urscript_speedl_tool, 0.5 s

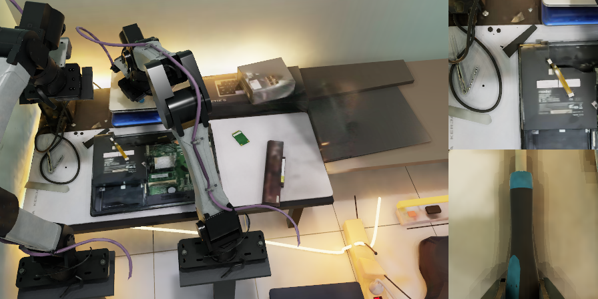R -244 880 825, -29 91 29, 70 0 71, 16. L -332 655 616, -6 89 44, 99 1 11, 90. Camera 952, 0 81 59, 100 0 0

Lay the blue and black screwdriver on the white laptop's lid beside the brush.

speedl(in_tool([-0.001, 0.001, -0.001, 0.00, -0.01, 0.00]), a=5) # right
rq_move(147) # right
speedl(in_tool([0.000, 0.000, 0.000, 0.00, 0.00, 0.00]), a=5) # left
rq_move(0) # left
